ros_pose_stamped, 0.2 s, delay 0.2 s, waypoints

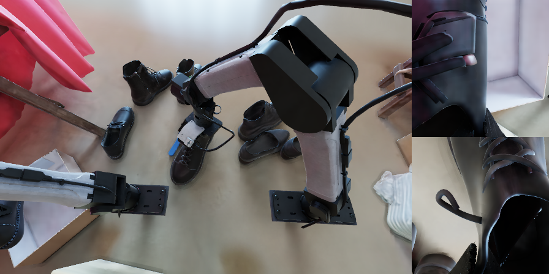R 231 51 138, -2 1 -100, 59 81 0, 7. L -52 570 199, 14 -16 -98, 61 -77 22, 6. Camera -73 9 705, 46 6 -89, 5 -100 -4
right_pose: {position: {x: 0.2306, y: 0.0506, z: 0.1379}, orientation: {x: -0.312, y: -0.950, z: -0.003, w: 0.013}}
right_gripper: {position: 0.0068}
left_pose: {position: {x: -0.0522, y: 0.5704, z: 0.1994}, orientation: {x: 0.939, y: 0.327, z: 0.040, w: 0.102}}
left_gripper: {position: 0.0059}

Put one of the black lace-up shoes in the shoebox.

right_pose: {position: {x: 0.2120, y: 0.0489, z: 0.1226}, orientation: {x: -0.312, y: -0.948, z: 0.002, w: 0.061}}
right_gripper: {position: 0.0000}
left_pose: {position: {x: -0.0596, y: 0.5661, z: 0.1935}, orientation: {x: 0.935, y: 0.333, z: 0.025, w: 0.119}}
left_gripper: {position: 0.0000}
